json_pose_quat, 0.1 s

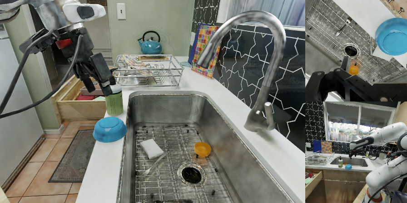R 398 -125 177, 18 -23 -96, 14 97 -21, 89. Camera 147 -477 369, 72 51 -46, 59 -81 2
{"arm": {"position": [0.398, -0.125, 0.177], "rotation": [0.098, 0.060, 0.987, -0.110], "gripper": 0.089}}

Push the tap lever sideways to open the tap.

{"arm": {"position": [0.421, -0.165, 0.181], "rotation": [0.131, 0.095, 0.979, -0.124]}}
